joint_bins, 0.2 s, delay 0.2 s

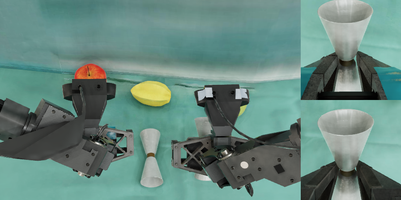R joints 5 11 31 -49 59 122, 100 -113 83, 64 8 -76, 8 -100 -3, 20. L joints -4 18 19 41 73 -119, 109 115 86, 63 18 -75, 15 -98 -10, 19. Camera -295 -19 715, 63 2 -78, 4 -100 0

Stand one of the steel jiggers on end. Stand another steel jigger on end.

141 153 124 112 161 158 0 118 150 122 142 155 102 0
